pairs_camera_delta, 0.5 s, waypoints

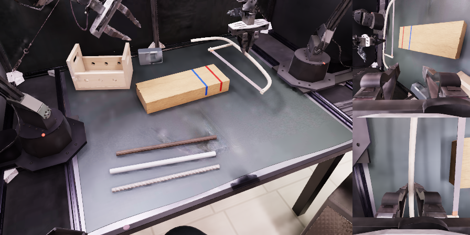R 267 -257 1011, 1 74 67, -94 23 -24, 11. L -138 -271 825, 71 38 59, -59 78 20, 42. Camera 596, -1 -73 -68

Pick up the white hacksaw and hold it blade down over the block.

R: position x=-74 y=-14 z=-53 rotation rx=+1.4 ry=-23.8 rz=-21.8 grip=-11 | L: position x=+0 y=+0 z=+0 rotation rx=+0.0 ry=+0.0 rz=-0.1 grip=-1
